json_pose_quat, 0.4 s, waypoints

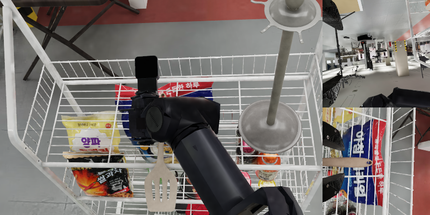R 620 -48 43, 50 3 -87, 5 -100 0, 51. L 164 -15 110, 9 -100 -2, -11 -3 99, 94. Camera 146 -199 885, 51 15 -85, 6 -99 -14
{"right": {"position": [0.620, -0.048, 0.043], "rotation": [0.006, -0.966, -0.026, -0.259], "gripper": 0.051}, "left": {"position": [0.164, -0.015, 0.110], "rotation": [0.696, 0.715, -0.009, 0.072], "gripper": 0.094}}

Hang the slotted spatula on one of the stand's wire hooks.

{"right": {"position": [0.620, -0.047, 0.043], "rotation": [0.008, -0.966, -0.026, -0.258], "gripper": 0.000}}
